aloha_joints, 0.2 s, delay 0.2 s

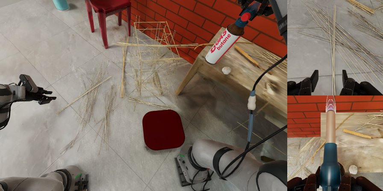R joints -23 -25 18 -91 -13 88 43, 444 -457 704, 31 -39 -87, -78 -62 0, 38. L joints -12 -2 33 -143 -50 138 114, 489 466 192, 32 -45 -83, -82 -57 -1, 51. Camera 66 -3 919, 43 -14 -89, -16 -98 8
[-0.207, -0.043, 0.567, -2.493, -0.869, 2.411, 1.991, 0.57, -0.405, -0.431, 0.319, -1.583, -0.228, 1.541, 0.743, 0.42]

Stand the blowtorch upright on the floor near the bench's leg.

[-0.207, -0.043, 0.567, -2.493, -0.869, 2.411, 1.991, 0.56, -0.409, -0.418, 0.328, -1.550, -0.238, 1.520, 0.741, 0.00]
